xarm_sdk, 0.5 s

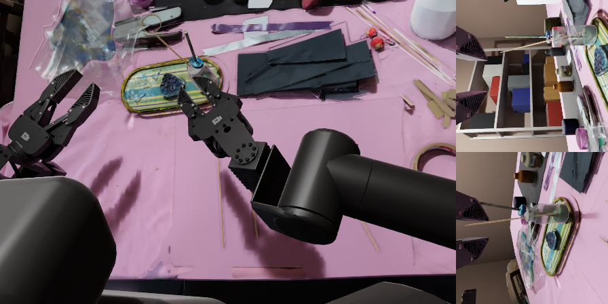R 370 59 203, 66 60 -45, -65 76 5, 23. L 384 254 229, 83 -55 -11, 56 83 4, 43. Camera 113 -213 894, 21 27 -94, 6 -96 -26
right.set_servo_cartesian([369.7, 58.7, 202.9, 173.1, 63.2, -145.7])
right.set_gripper_position(182)
left.set_servo_cartesian([384.3, 254.4, 229.0, 157.7, 83.3, 124.1])
left.set_gripper_position(339)

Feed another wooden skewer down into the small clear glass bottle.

right.set_servo_cartesian([346.0, 58.9, 144.6, 171.0, 49.7, -153.0])
right.set_gripper_position(208)
left.set_servo_cartesian([384.3, 254.4, 229.0, 158.4, 83.2, 124.8])
left.set_gripper_position(337)
